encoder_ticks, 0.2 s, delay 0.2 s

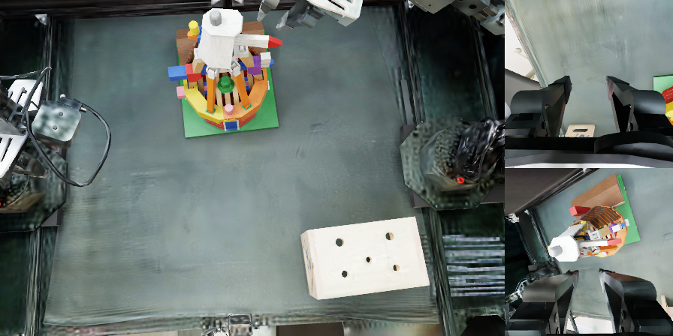R joints -25 -3 -19 4 85 85, 154 -75 373, 13 42 -90, -29 -85 -44, 24. L joints 10 -35 24 -15 95 17, -19 281 280, -24 -14 -96, 96 -19 -21, 38. Camera -191 -26 901, 23 -2 -97, -5 -100 0
1762,2010,1836,2092,3013,3017,24,2158,1649,2318,1877,3129,2240,38

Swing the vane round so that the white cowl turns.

1757,2021,1835,2086,3024,2805,24,2046,1612,2338,2047,3211,2038,40
